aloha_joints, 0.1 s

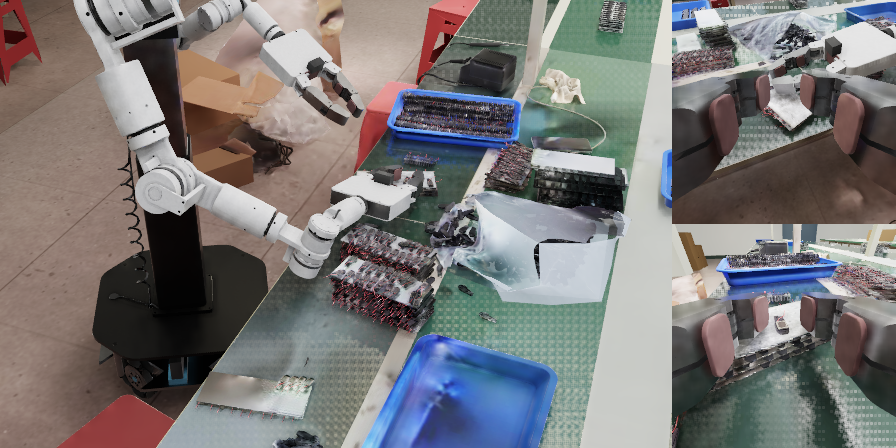R joints 111 -67 -82 -42 102 74 -109, 619 -267 51, 58 78 -23, 80 -60 -3, 43. L joints -81 -102 160 -113 28 59 -13, 491 -156 171, 58 -67 -46, -77 -64 -4, 44. Torso joints 330. Base. Camera 201 -2036 1131, 11 82 -56, 99 -13 0
[-1.414, -1.773, 2.794, -1.980, 0.490, 1.038, -0.225, 0.43, 1.932, -1.173, -1.436, -0.733, 1.773, 1.284, -1.908, 0.43, 0.330, 0.000, 0.000, 0.000]

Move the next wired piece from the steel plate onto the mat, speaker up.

[-1.414, -1.773, 2.794, -1.980, 0.490, 1.038, -0.225, 0.46, 1.932, -1.175, -1.436, -0.728, 1.773, 1.284, -1.914, 0.42, 0.330, 0.000, 0.000, 0.000]
